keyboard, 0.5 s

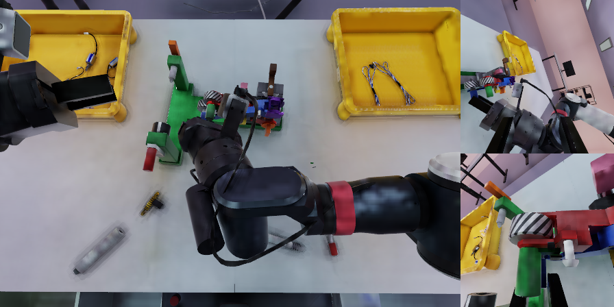R -56 487 211, -29 56 77, 84 54 -7, 16. L -154 279 168, 91 22 36, 34 -89 -31, 45. Camera 602, 0 96 29, 100 0 0

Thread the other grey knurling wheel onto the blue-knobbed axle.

R> d5 s1 x16
